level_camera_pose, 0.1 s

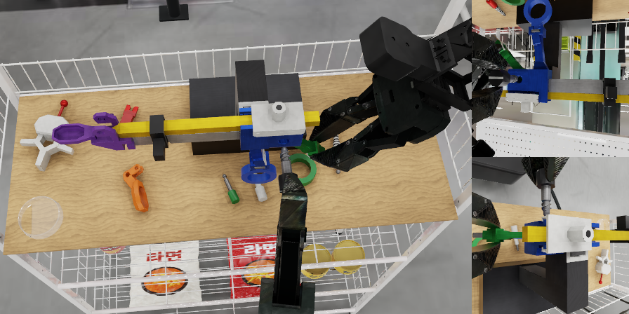R 108 638 316, -63 78 -4, -7 0 100, 18. L 64 585 239, 11 1 99, -2 -100 1, 21. Camera 774, 0 90 43, 100 0 0
R527659329437578496493500600018 L516646310511501599498400501021

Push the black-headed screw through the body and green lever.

R527660329436576494492500600000 L516646310511501599498400501000
